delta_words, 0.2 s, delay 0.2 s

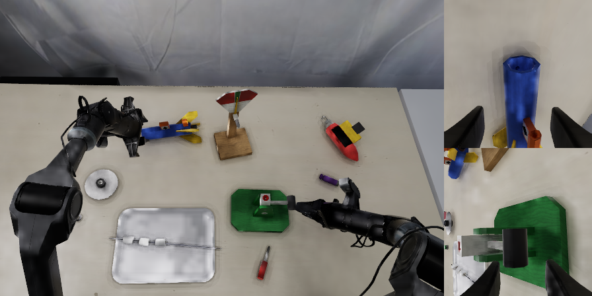R 250 834 285, -72 56 40, 61 80 -3, 35. L -190 848 517, 30 88 38, -14 -35 93, 51. Camera 926, 4 88 48, 100 -4 0

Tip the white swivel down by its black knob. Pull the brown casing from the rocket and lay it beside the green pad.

R left 1 up 6 away 4 tipaway 1 tipleft 2 open 1 L right 6 down 1 away 5 tipright 1 open 1
